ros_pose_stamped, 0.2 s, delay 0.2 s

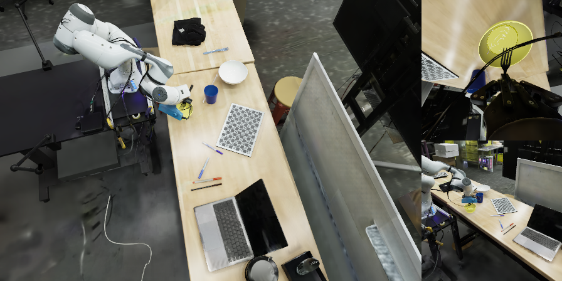R 320 282 87, -43 40 -81, -72 -69 4, 8. Camera 1258 150 1371, -44 13 -89, 28 96 0
pose: {position: {x: 0.3202, y: 0.2823, z: 0.0870}, orientation: {x: -0.872, y: 0.379, z: 0.292, w: 0.101}}
gripper: {position: 0.0081}

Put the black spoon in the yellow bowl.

pose: {position: {x: 0.3310, y: 0.2876, z: 0.0707}, orientation: {x: -0.874, y: 0.361, z: 0.300, w: 0.124}}
gripper: {position: 0.0000}
